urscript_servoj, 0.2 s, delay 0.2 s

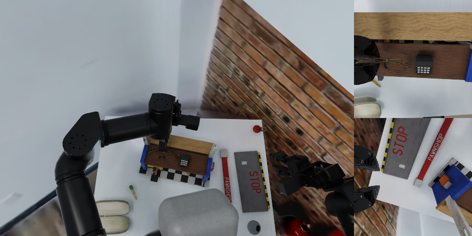R joints 48 -61 -48 -131 11 -10 66, 352 -353 229, 41 30 -86, 80 35 49, 27. L joints -98 24 -105 -94 26 59 -83, 405 89 191, -35 3 -94, -93 16 35, 6. Camera 75 47 1248, 41 -1 -91, 1 -100 2
servoj([0.8423, -1.0643, -0.8350, -2.2809, 0.1942, -0.1668, 1.1563]) # right
rq_move(180) # right
servoj([-1.7096, 0.4250, -1.8275, -1.6466, 0.4463, 1.0327, -1.4515]) # left
rq_move(240) # left

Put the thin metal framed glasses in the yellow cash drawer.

servoj([-1.7058, 0.4322, -1.8304, -1.6551, 0.4500, 1.0211, -1.4317]) # left
rq_move(252) # left
